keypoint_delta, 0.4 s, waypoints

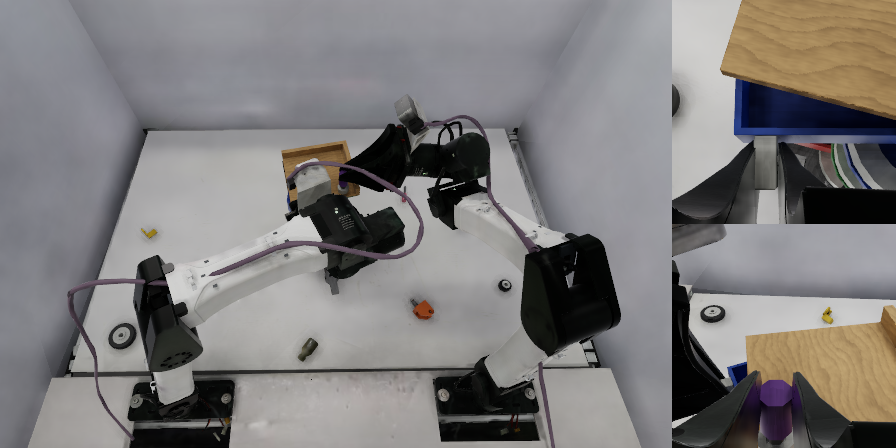R 25 516 429, -99 -15 -8, -8 0 100, 15. L -49 608 375, -39 47 79, 89 -1 45, 10. Camera 852, 1 85 53, 100 -1 0

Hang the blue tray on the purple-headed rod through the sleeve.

R500511499499502514501502483 L500500500490498496508498505
